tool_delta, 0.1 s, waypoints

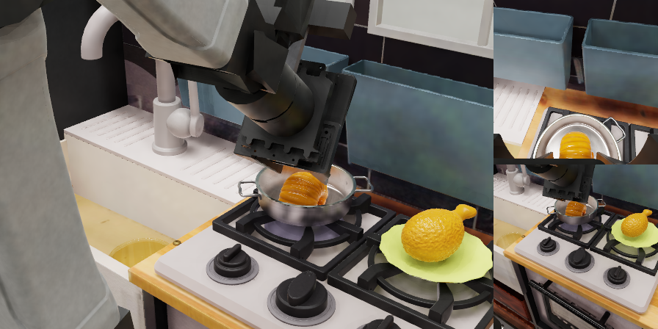R 57 330 618, 37 61 70, 89 0 -46, 51. Camera 398, 0 46 89, 100 0 0

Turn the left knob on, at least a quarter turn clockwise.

R514496470500507500500
